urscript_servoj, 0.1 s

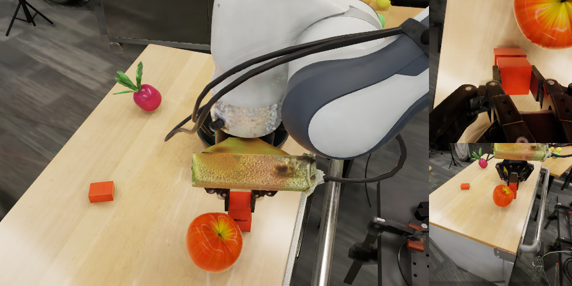R joints -4 -5 11 -142 0 138 83, 460 58 55, 0 1 -100, 97 23 0, 33. Camera 389 438 549, 20 -69 -69, -96 -28 0
servoj([-0.0667, -0.0921, 0.1905, -2.4845, 0.0080, 2.4116, 1.4516])
rq_move(158)

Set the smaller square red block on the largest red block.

servoj([-0.0665, -0.0961, 0.1906, -2.4891, 0.0084, 2.4158, 1.4515])
rq_move(236)
